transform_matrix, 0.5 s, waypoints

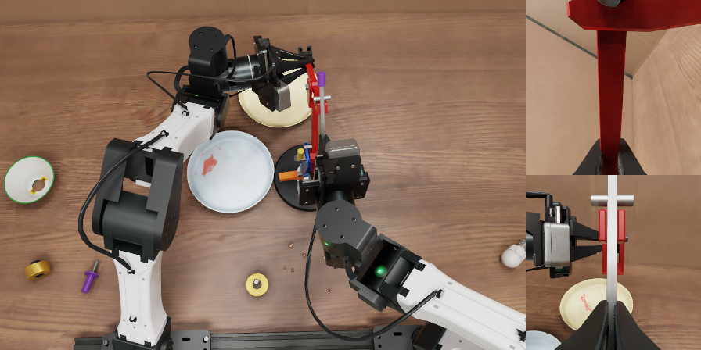R 311 -53 260, 99 8 -15, 8 -100 3, 5. L 481 -40 224, 16 -99 -2, -50 -7 -86, 9. Camera 36 40 917, 32 1 -95, -2 -100 -1
right matrix: 0.151 0.083 0.985 0.311 0.038 -0.996 0.079 -0.053 0.988 0.025 -0.153 0.260; gripper: 0.005
left matrix: -0.850 -0.501 0.163 0.481 -0.149 -0.067 -0.986 -0.040 0.505 -0.863 -0.018 0.224; gripper: 0.009

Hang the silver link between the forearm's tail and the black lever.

right matrix: 0.151 0.081 0.985 0.313 0.029 -0.997 0.077 -0.052 0.988 0.017 -0.153 0.259; gripper: 0.000
left matrix: -0.853 -0.496 0.164 0.480 -0.152 -0.064 -0.986 -0.040 0.499 -0.866 -0.021 0.225; gripper: 0.000
